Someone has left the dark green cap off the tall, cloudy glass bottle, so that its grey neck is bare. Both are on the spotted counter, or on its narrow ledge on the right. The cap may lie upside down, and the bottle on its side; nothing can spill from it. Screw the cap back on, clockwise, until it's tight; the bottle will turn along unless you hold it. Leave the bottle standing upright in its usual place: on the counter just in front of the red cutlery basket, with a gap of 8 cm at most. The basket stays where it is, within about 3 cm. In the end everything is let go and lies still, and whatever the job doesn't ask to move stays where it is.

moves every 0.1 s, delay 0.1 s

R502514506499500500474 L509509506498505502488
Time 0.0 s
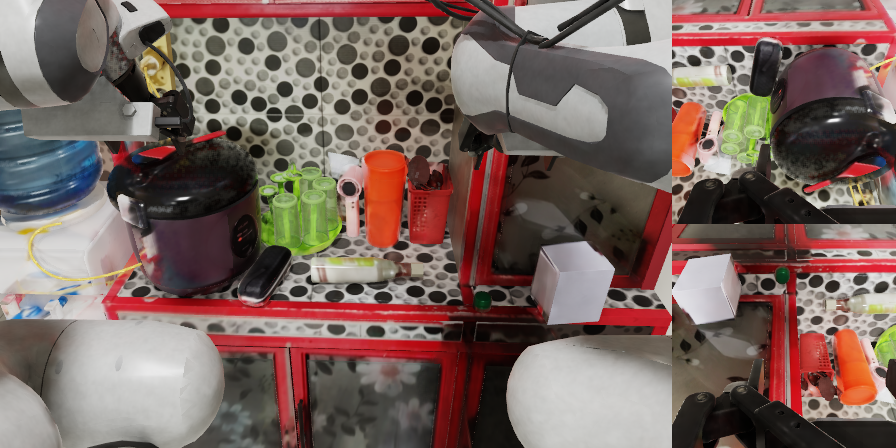C533 R554587413503588547400500506088e560540264 L434582422504587550400500507088e434541270

R504527512498500500474 L519518513496509504488
R505538518497500500477 L527525519494514506490
R507545522496500500487 L533529525494516508500
R508546524495500500500 L534531528493517508500
R509546525495500500500 L533530529493517509500
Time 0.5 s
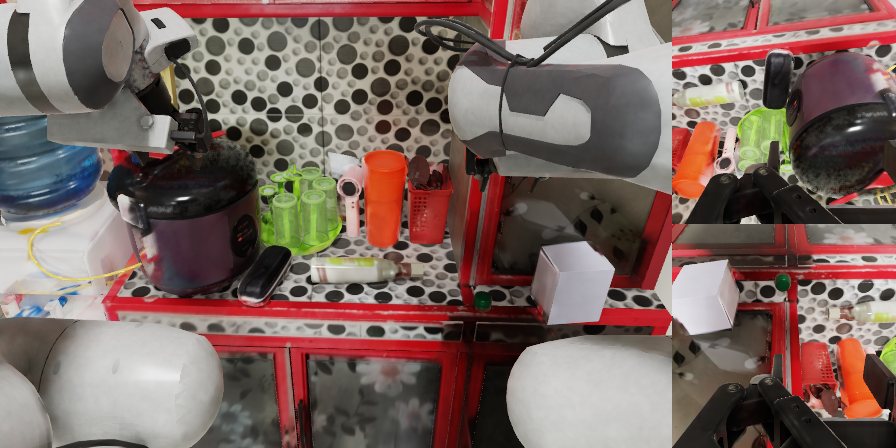C533 R555597417502590544400499506062e560535269 L441589424505589545402496519076e432536276

R509545525495500500500 L531529530493517509500
R509545525495499500500 L531527531493517509500
R509545525495499499500 L530526531493517509500
R510545525496498499500 L531526532493518509500
R510545525496498499500 L531526532494518509500
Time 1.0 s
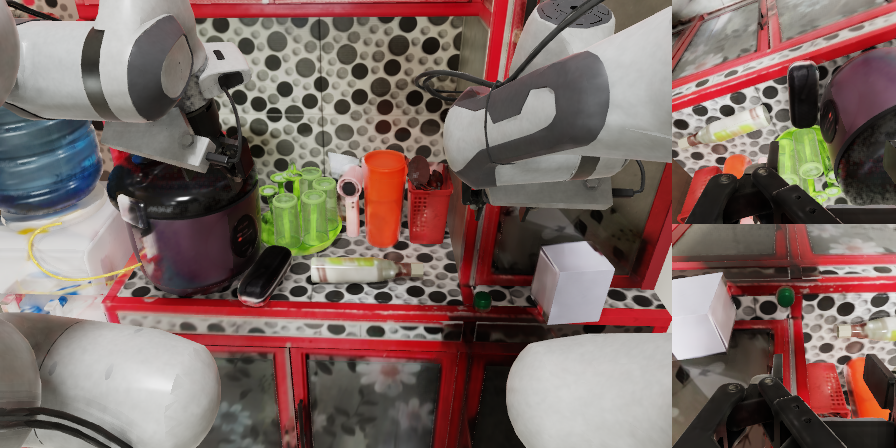C533 R557614424502592539400499508062e559523285 L452601431505593536408491538076e430525291

R510545525496498499500 L532526533494518509500
R510545526495499499500 L532527533494518509500
R510545527495499499500 L533528533494518509500
R510544529495498499500 L532528533494517509500
R509544530495498499500 L533528533493517509500
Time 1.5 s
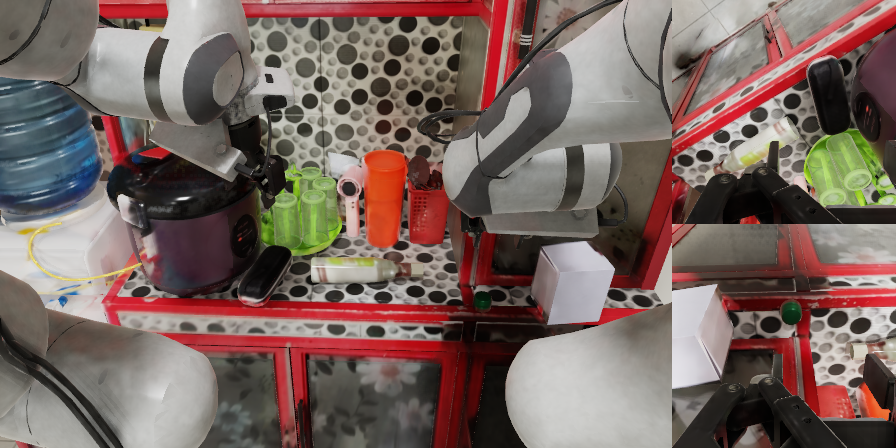C533 R560630431501594535400498508062e560515306 L463611438503596527419486557076e432516310

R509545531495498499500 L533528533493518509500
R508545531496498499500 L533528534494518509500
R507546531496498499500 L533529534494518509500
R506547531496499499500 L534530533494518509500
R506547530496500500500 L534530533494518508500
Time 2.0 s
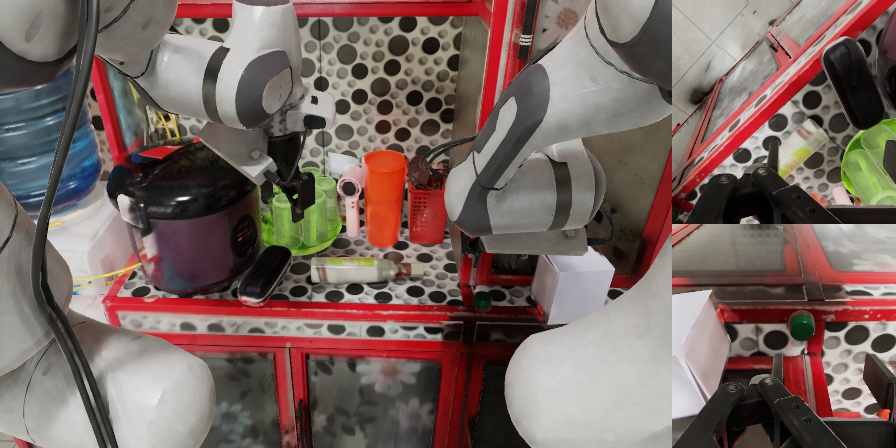C533 R563646438501596529400500506062e562513331 L475622446498598519433485573076e439513330

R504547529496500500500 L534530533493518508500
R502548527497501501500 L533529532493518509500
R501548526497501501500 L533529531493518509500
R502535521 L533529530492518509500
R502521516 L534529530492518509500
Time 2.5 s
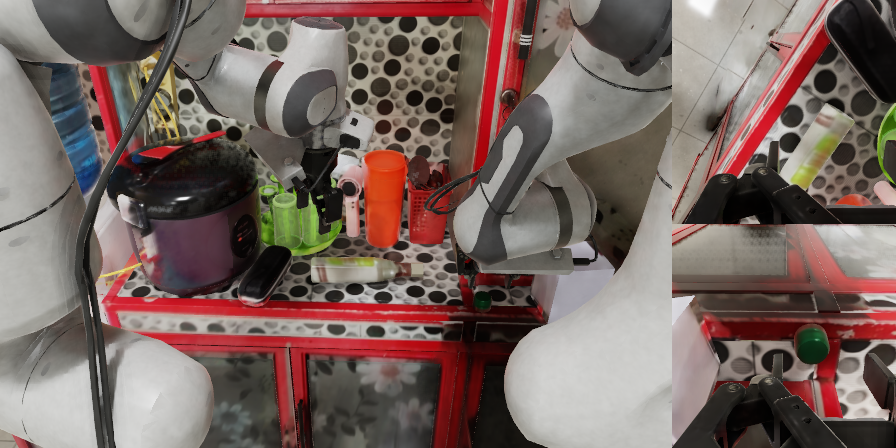C533 R564663445501597524400500505062e567518352 L486633455492599512451485586076e447515349

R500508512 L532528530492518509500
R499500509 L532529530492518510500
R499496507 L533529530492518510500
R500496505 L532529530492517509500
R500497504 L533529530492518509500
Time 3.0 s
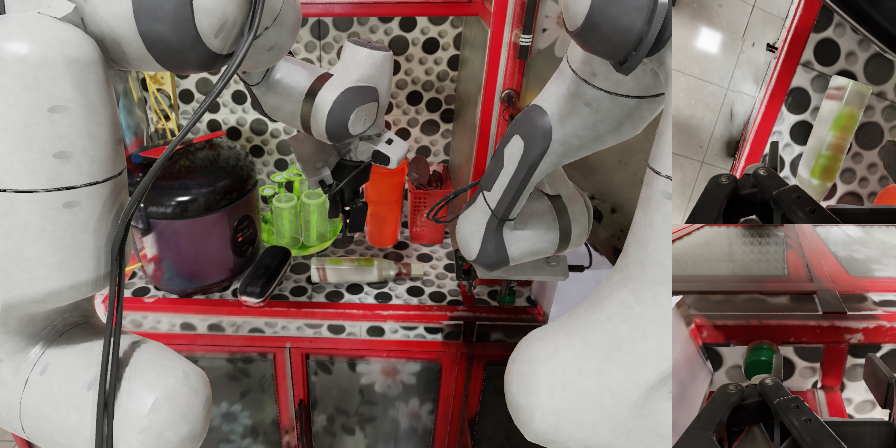C533 R564668447500597524400499506062e569521359 L498644462485599506471490595076e457522366

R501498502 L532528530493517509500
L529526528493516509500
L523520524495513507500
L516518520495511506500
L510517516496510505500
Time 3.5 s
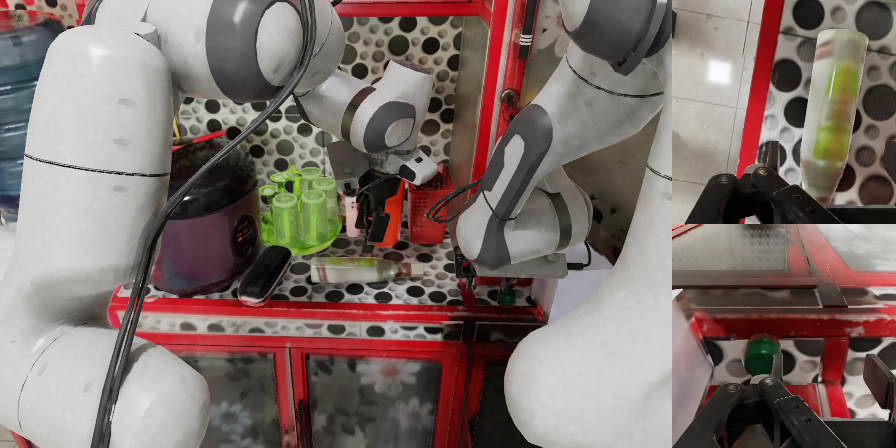C533 R565667448501597524400499506062e569521359 L508654469477597502489495599076e465533379

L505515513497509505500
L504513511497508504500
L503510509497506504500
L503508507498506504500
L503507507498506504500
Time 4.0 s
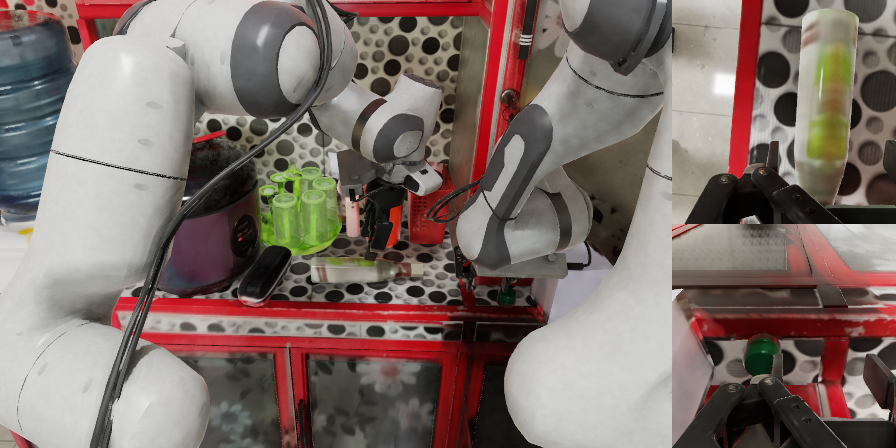C533 R565667448501597524400499506062e569521359 L510661472475597501496498600076e468539384

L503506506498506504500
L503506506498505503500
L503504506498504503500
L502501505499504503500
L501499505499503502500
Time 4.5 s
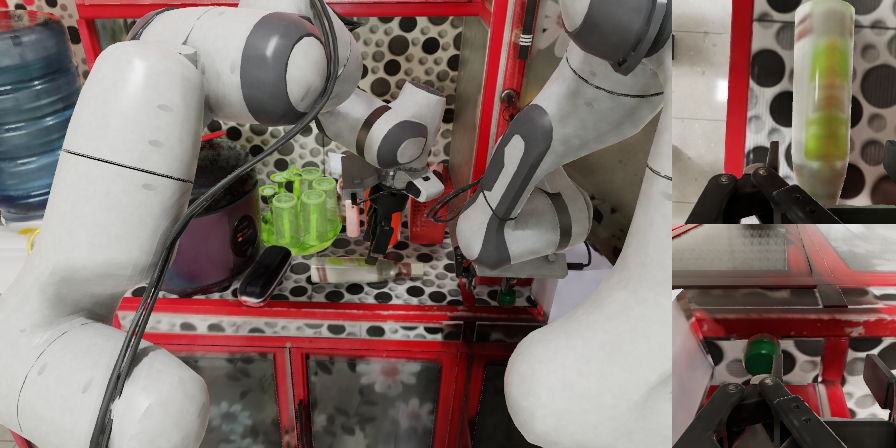C533 R565667448501597524400499506062e569521359 L510664473473596500499500600076e470541386

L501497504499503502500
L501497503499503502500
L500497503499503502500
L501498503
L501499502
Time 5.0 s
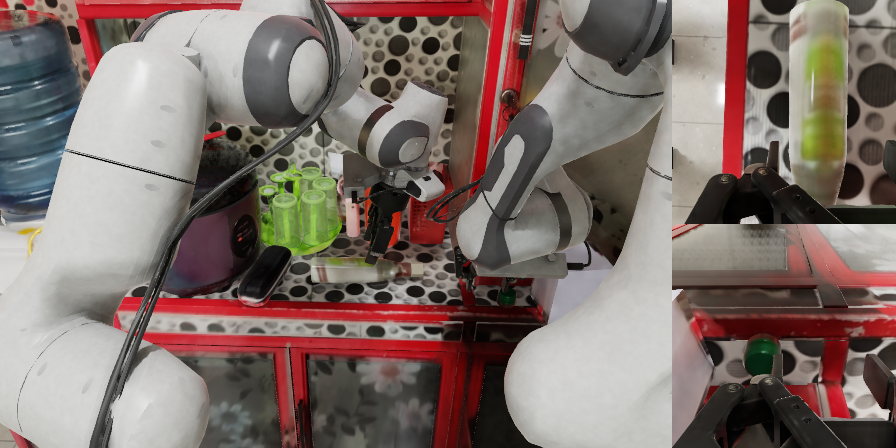C533 R565667448501597524400499506062e569521359 L511663474472596500501500600076e470542386

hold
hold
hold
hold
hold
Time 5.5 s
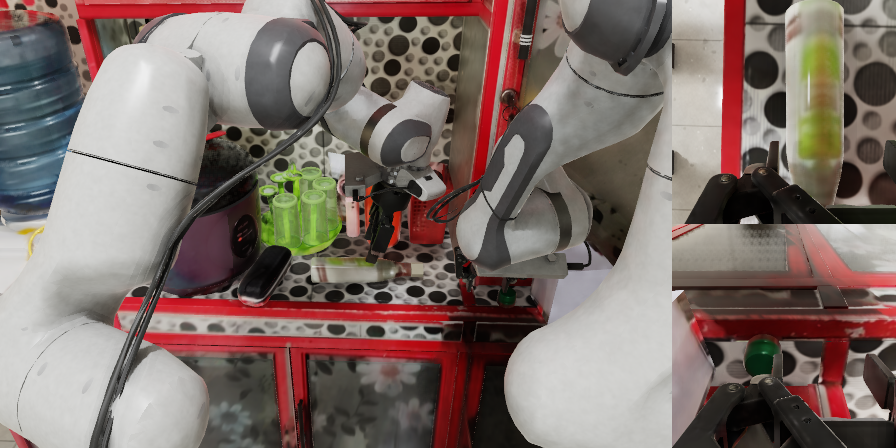C533 R565667448501597524400500506062e568521359 L511664474471596500503501600076e471543387

hold
R504499501501507499494
R508499503502515499494
R511499504503521499495
R512499506503524499500
R512499508503525499500
R512499509503525499500
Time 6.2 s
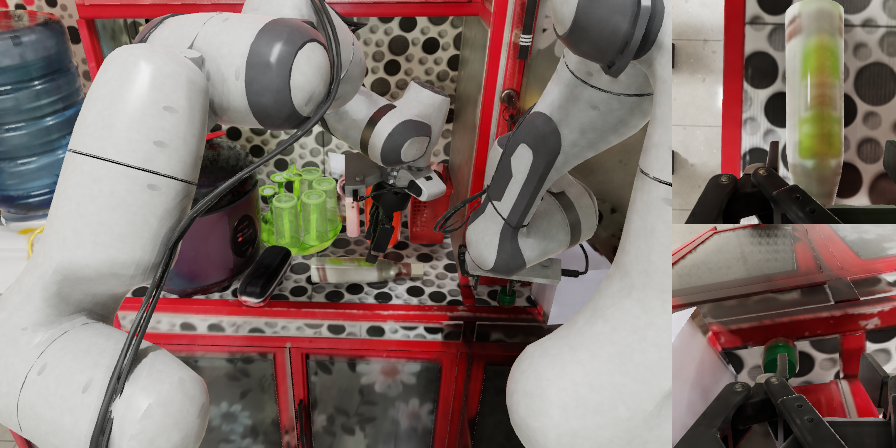C533 R568667448507597525403501526056e566521359 L511664474471596500503501600076e471543387

R513500509503525499500
R513501509503524499500
R510503507502518499500
R509504507501514499500
R509505507501511499500
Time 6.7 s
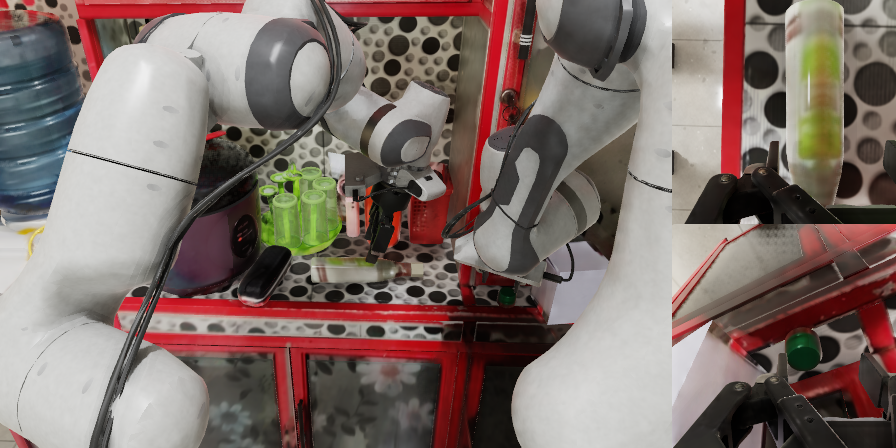C533 R572666450515596525415500552056e564521359 L511664474471596500503501600076e471543387

R510505508501510499500
R510506508501509499500
R510507508501508499500
R507508507500505499500
R504508506500503499500
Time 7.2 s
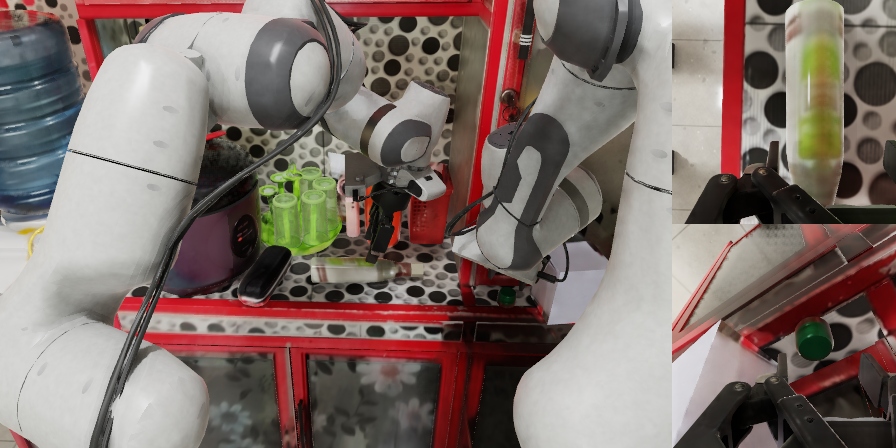C533 R575665451518595525422499562056e564521359 L511664474471596500503501600076e471543387

R502508506
R501508505
R501508505
R501508505
R501507505
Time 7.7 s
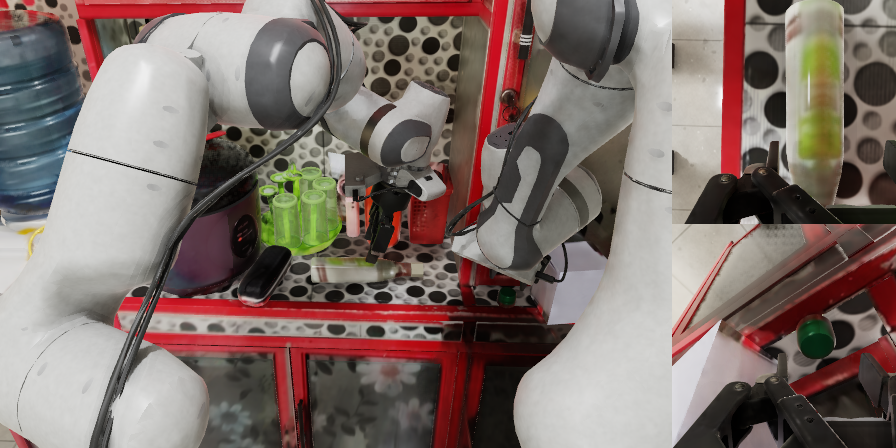C533 R576665451519595524423499564056e563521360 L511664474471596500503501600076e471543387

R501505504
R501503503
hold
hold
R499498499
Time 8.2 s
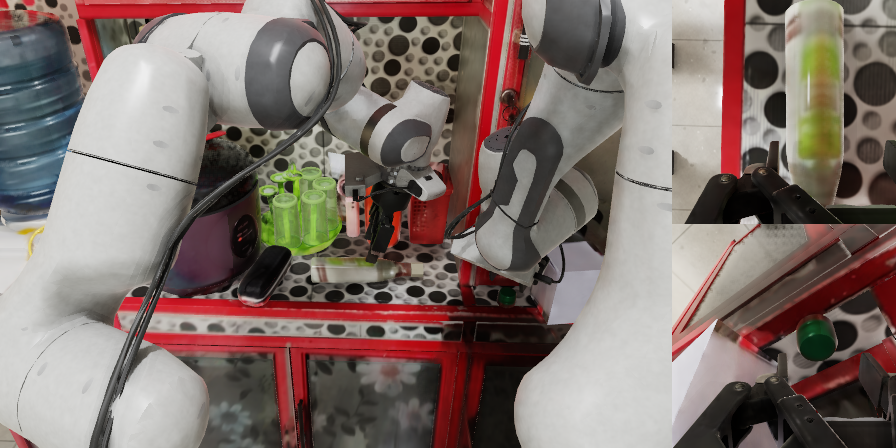C533 R576667453520595524423501564056e562522362 L511663475471596500503501600076e471543387

R499498499
R499498499
R499498499
R499498499
R499498499
R499498498
R499499498
R499499498
R501507498 L496511496
R503513498 L493520494
R504518499 L491526493
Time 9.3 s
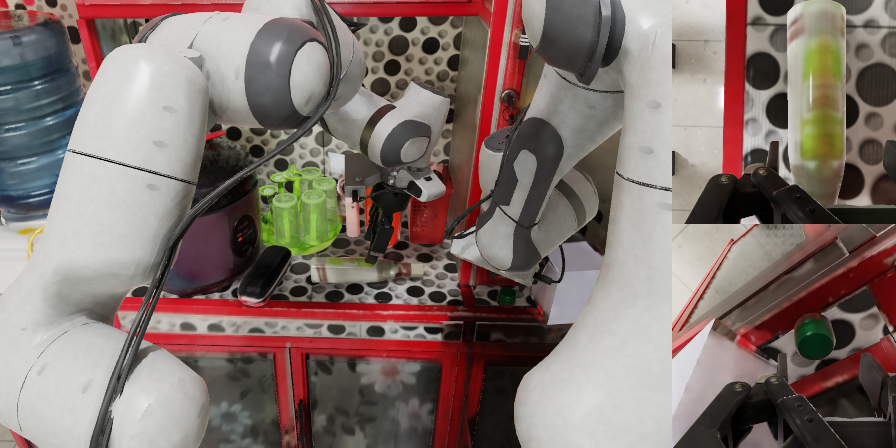C533 R576667453520595524423500564056e562523363 L510664474471596499503501600076e471543387

R503518500 L493522498502499499500
R503519502 L494521502
R502518504 L495520505502498499500
R502517506 L496519507
R502515507 L497519508
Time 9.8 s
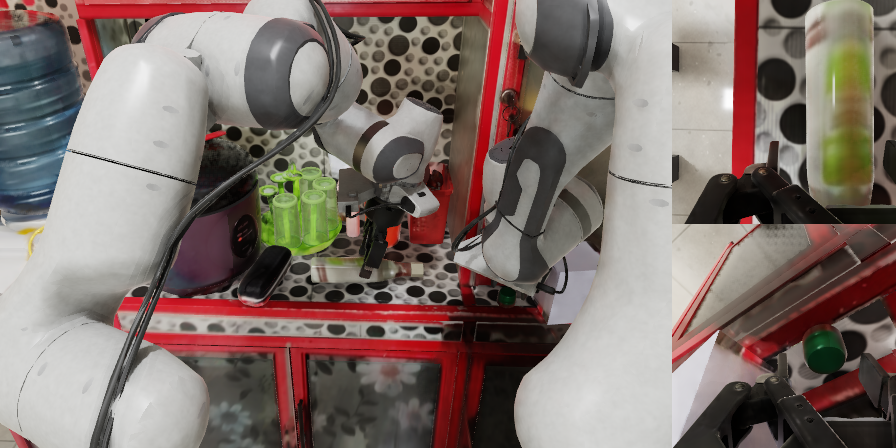C533 R577671451519595524423499564056e562524365 L507670470471596498503503600076e470543387

R502514508 L498519508
R503514509 L499519508
R503513509 L499519508
R503513509 L499519509
R502512508 L500516509503499500500
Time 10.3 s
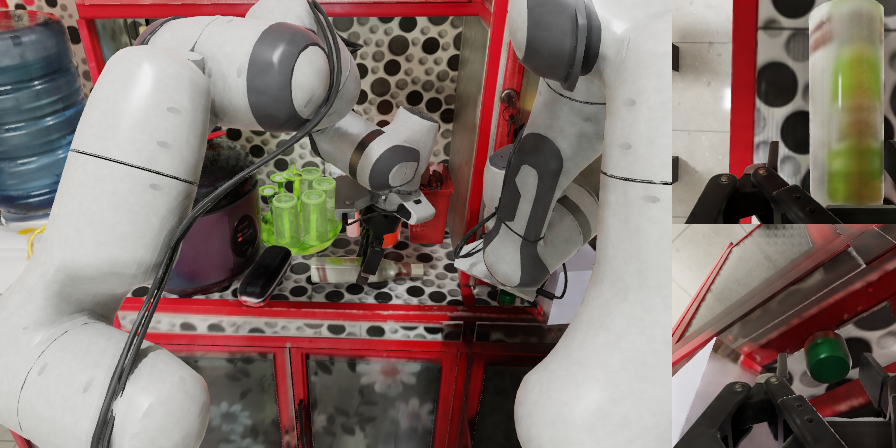C533 R578674452519595524423499564056e562526368 L506674470471596498503503600076e470544388

R502510507 L501513509503499500500
R501508507 L502511508
R501507507 L502509508
R501506507 L502509508
R501506506 L502508507
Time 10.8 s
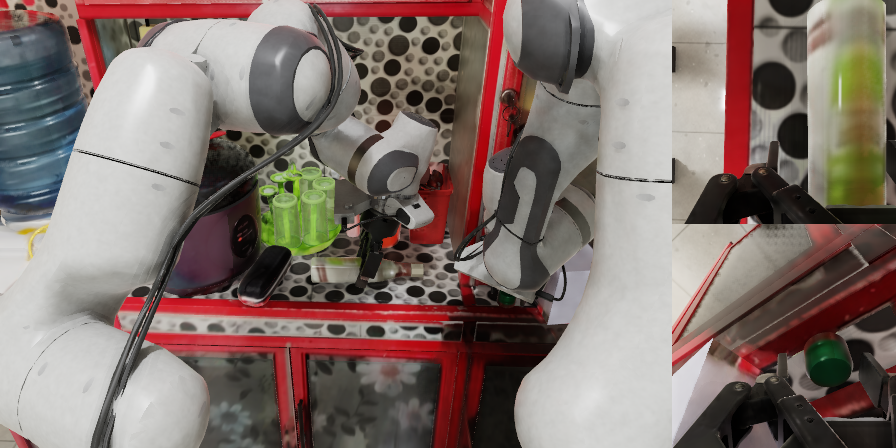C533 R578675453519595524423499564056e561527370 L506676471470596499503502600076e471545389

R501505504 L501506506
R501503502 L501503504
L502500504
L502498503
L501498502
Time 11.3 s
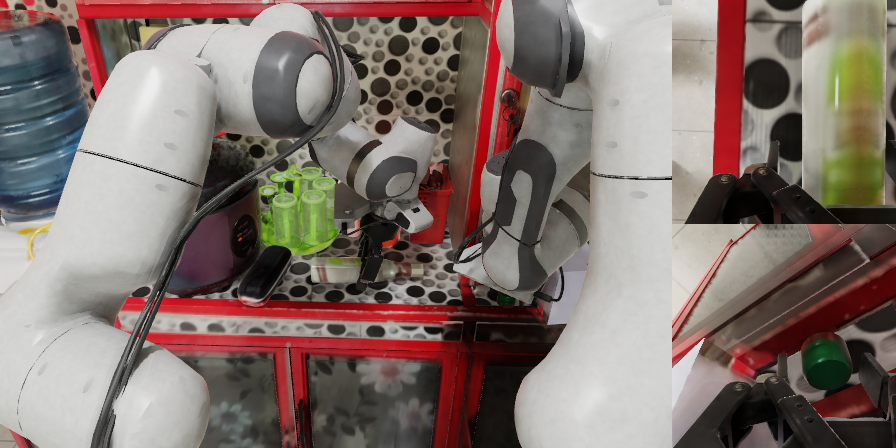C533 R578677454520595524423500564056e560528372 L506678472471596500502500600076e471546390

R500498499
R499499498
R499499498
R499499498
R500499498
R500499498
R500499498
R500499498
R499499498
R499499498500500500460 L499499499499500500460
R499499498500500500460 L500499499499500500460
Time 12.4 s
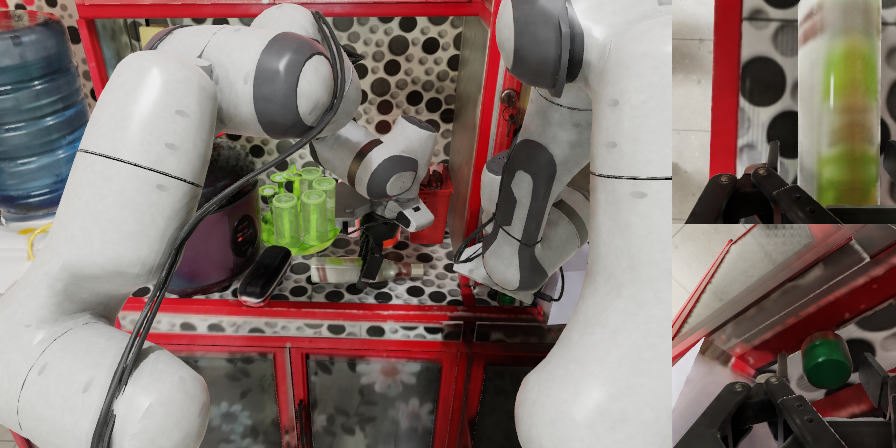C533 R578677454520595524423500564055e560528372 L506678473471596501502500600075e471547390

R500499499500500500460 L500499500500500500460
R500498499500500500460 L501500500500500500460
R500498499500500500465 L501500500500500500460
R500498499500500500465 L501500499500500500460
R500499500500500500465 L501500499500500500460
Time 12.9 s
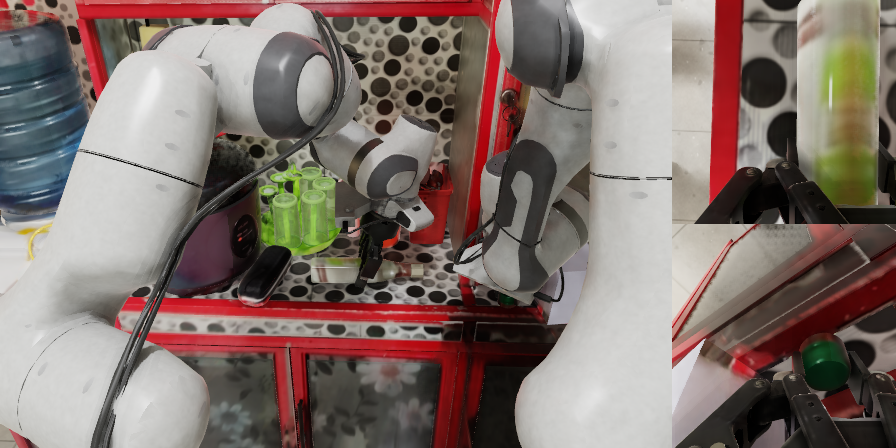C533 R578677454520595524423500564036e560528372 L506678473471596500502500600052e471547390

L501500499500500500460
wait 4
L499490500
L499480500
R499480498500497500490 L500467500501499495490
R497460497500494500490 L501454500502498491490
R490450492499486500490 L501455497503496484490
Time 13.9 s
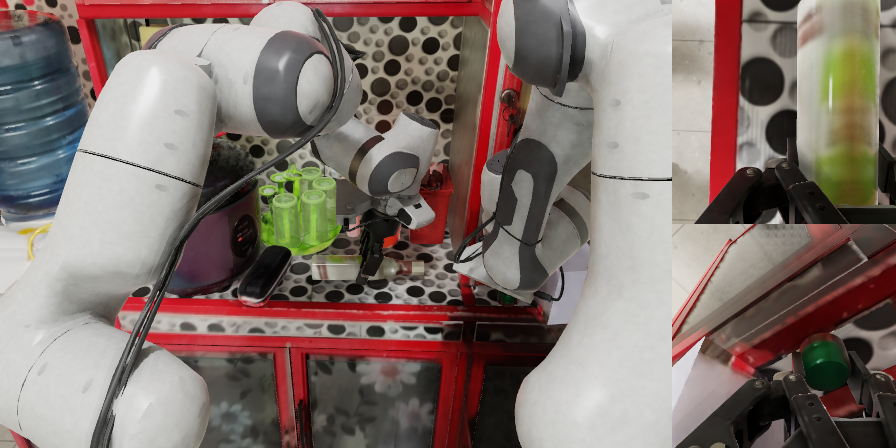C533 R578675454520595525422500563036e561527370 L507675473471596501501499600052e470545389

R484445487499480500490 L500460493504495477490
R487460485498484500490 L498473490503497480490
R482467480498482500490 L496480488504497479490
R476472478498480500490 L499482487504497477490
R480480482498484500490 L502485488504498481490
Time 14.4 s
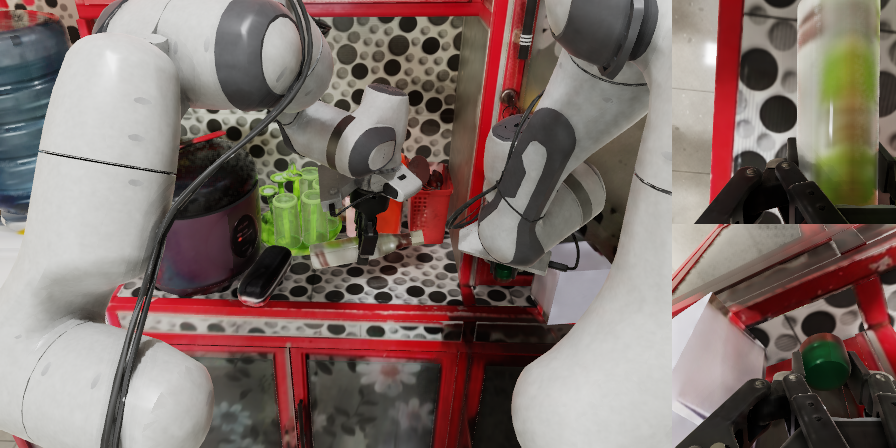C533 R572660452515594529411499546036e565519355 L507666475490599504494496600052e463537385

R478477481498482500490 L501482488505498479490
R476474481498479500490 L502479489506497477490
R482479484498483500490 L502480490506497481490
R479475482498482500490 L499479490507497481490
R476472481498479500490 L499477490508496479490
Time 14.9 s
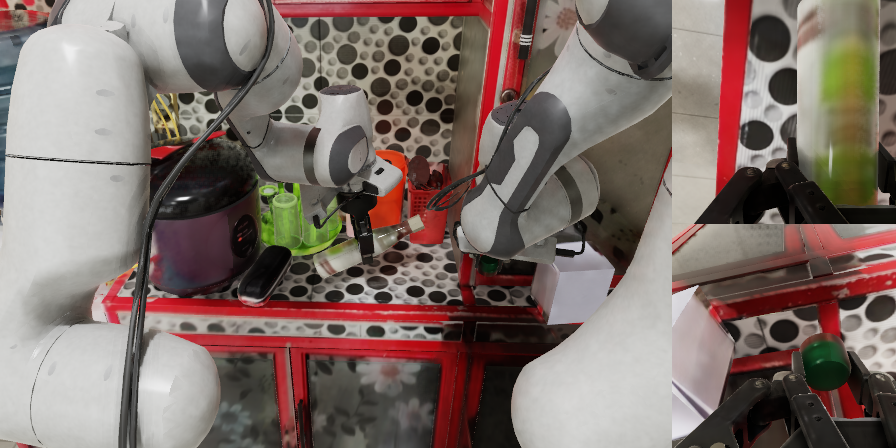C533 R563652447508595531403499525036e565515344 L510663473514599507488494599052e455532382

R480478484498483500490 L500479491507497483490
R475475483499481500490 L496480492507496482490
R473473481499479500490 L496479493508495481490
R478478484499483500490 L496481494508496484490
R475474484499481501490 L494481494508495484490
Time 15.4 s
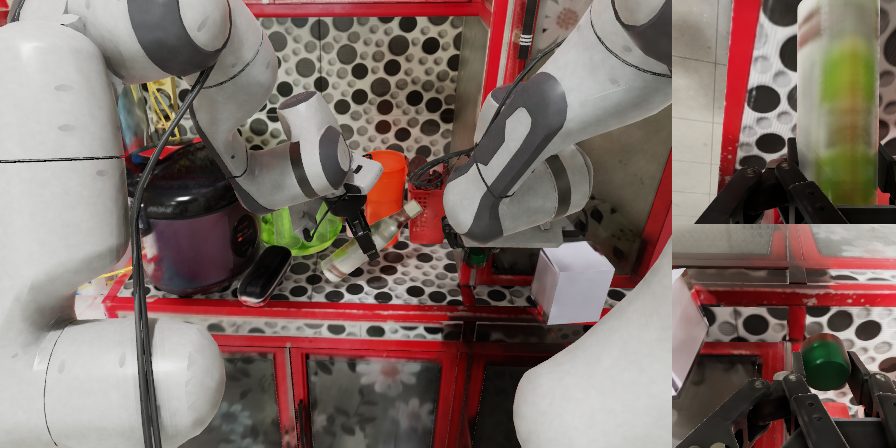C533 R555644443501595532400500502036e566513333 L513659471538592513481494598052e447530381

R473472484499479501490 L494481494509494482490
R479477488499483501490 L494483496508495486490
R475474491499481501490 L493486497508494485490
R472472494499479501490 L495488499508494482490
R477478497499483501490 L496491500507495485490
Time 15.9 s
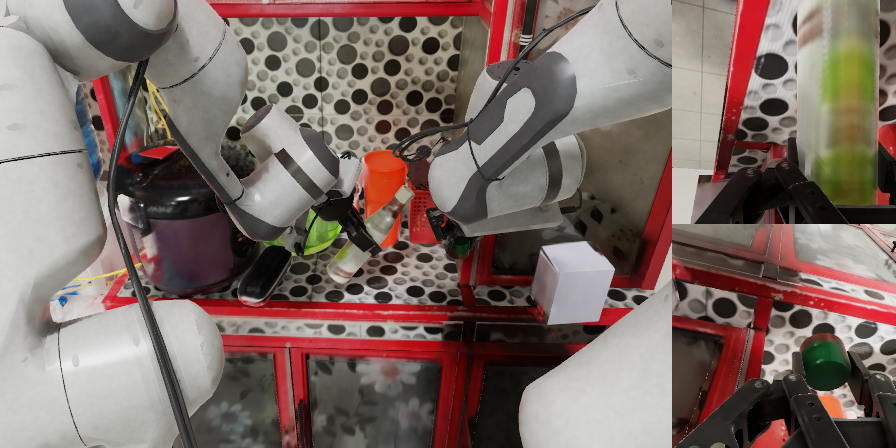C533 R546635438495595531402501480036e570513323 L514653468556580520475493596052e434530380

R474475504499481501490 L496491501507494483490
R471473511499479501490 L497489502507493481490
R476478512499483501490 L499490502506494484490
R474477519499481501490 L500488501506493481490
R472477524498479501490 L501486502507493478490
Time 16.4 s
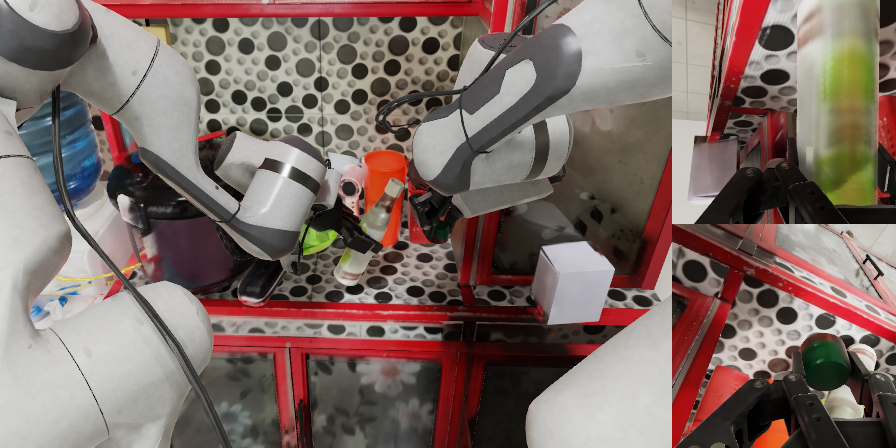C533 R536627439488595530409501459036e573513320 L514651467569566528468494595052e412541386

R478482522498483501490 L501487501506494482490
R475482528498481501490 L502485500506493479490
R472483532498478500490 L502483501507492477490
R476488529498482500490 L502483500507494481490
R473486533499481500490 L501490501507493479490
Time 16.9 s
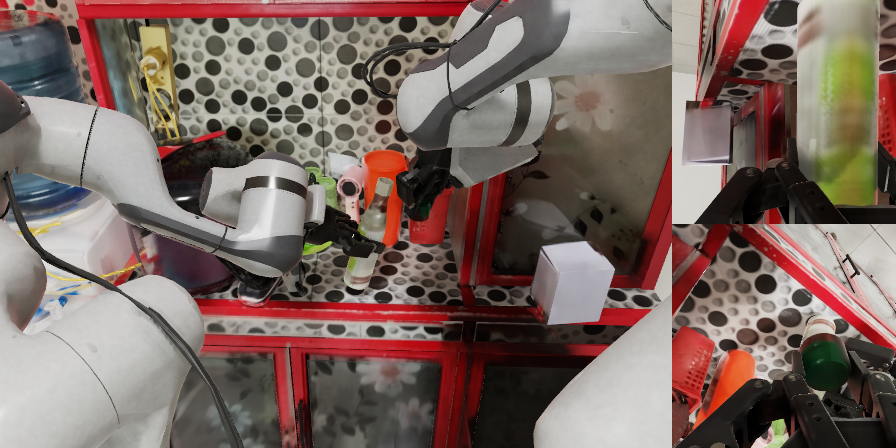C533 R528619444481595525421500439036e573513324 L516650465580550534462497592052e389571390

R471485535499479499490 L498496503508493478490
R476489530499482500490 L496496504507493483490
R473486533499481500490 L495500503505495488490
R470485535499478500490 L495500503504496493490e491542485
R475488530499482500490 L495497503504497498490
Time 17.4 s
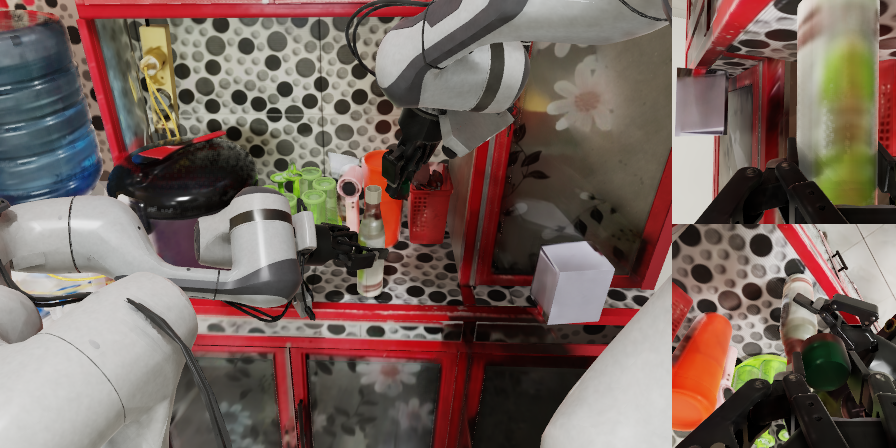C533 R521614451476595520436500423036e569513331 L517653465586531540458502591052e379602386

R473488532499482500490 L494497502503498500490
R474490531499483500490 L494497501
R474490530499483500490 L492497502
R478492527500486500490 L492497502
R482501523500488500490 L492498502
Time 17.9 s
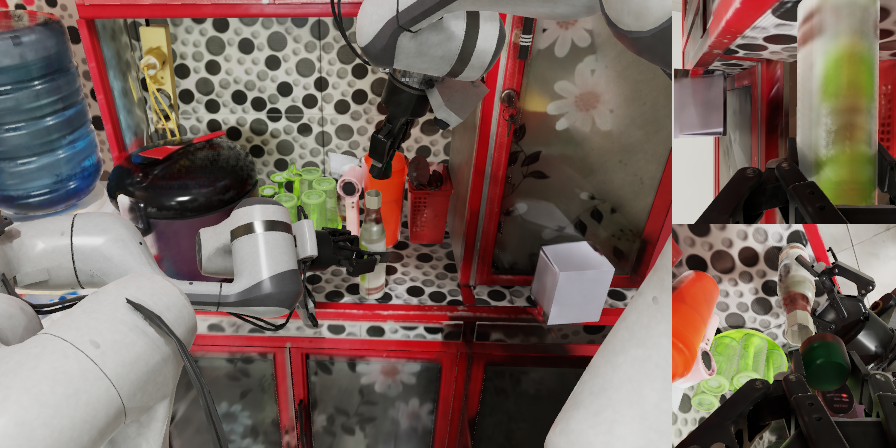C533 R514608458473595515453500412036e563514338 L518655465587529540458501591052e379608384

R485509519499490501490 L492499502
R487513516499491501490 L492499502
R488514515499492501490 L492500502
R489513514500493501490 L492501501
R489511513500493501490 L492501501e495497495
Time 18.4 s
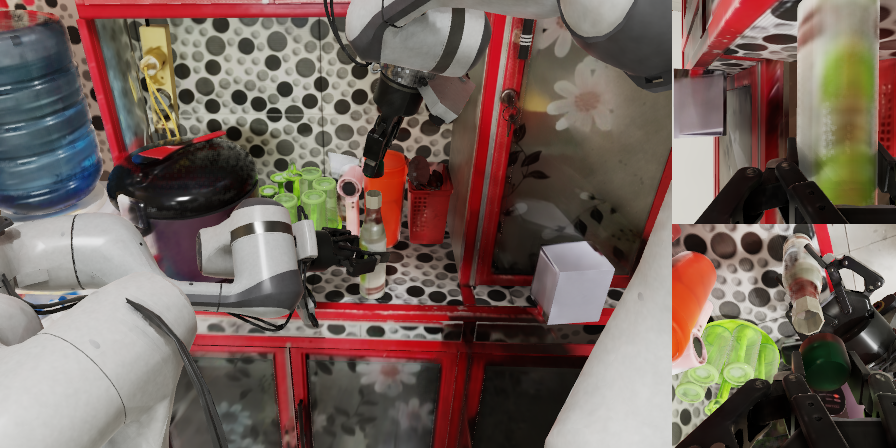C533 R511610461473595512462500408036e559515343 L518655465587529540458501591052e379608384

R489511513500493502490 L492502501e495496495
R489509513500494502490 L492502500
R490507513500495502490 L491502499
R492505512500497502490 L491502499
R492503511 L490502499
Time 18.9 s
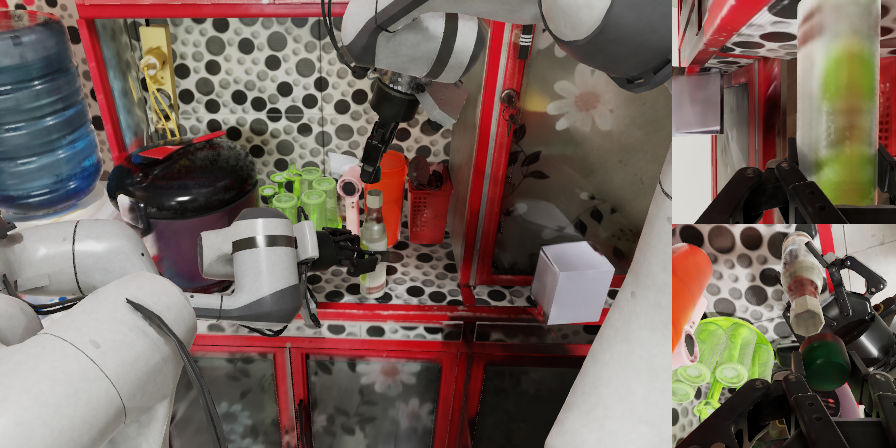C533 R510613462472595510466500406036e557516345 L518655466587527541457501590053e379609384

R493502511 L491502499
R493502511 L491502498
R495503510 L492502498
R497503507 L494502499
R499502504 L497502499
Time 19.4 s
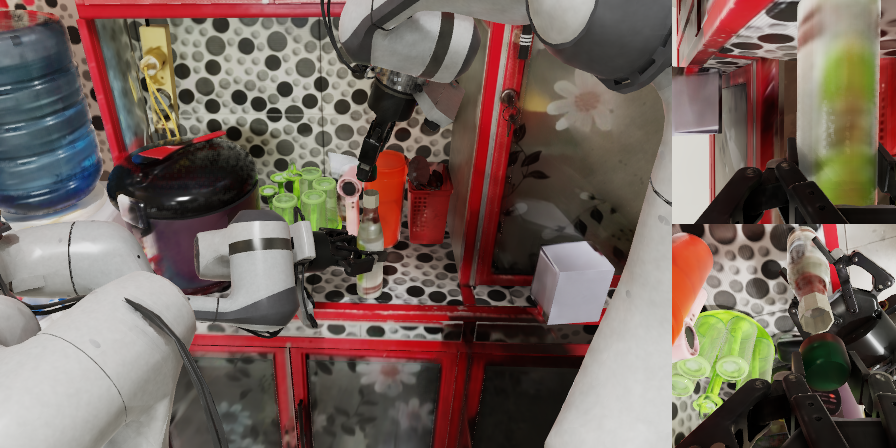C533 R508614464470595510468500405036e556516347 L516655466586528542456501590053e378608383

L499502500
L501502500
R501498498 L501502501
R500498498 L501502501
R500499497 L502502501
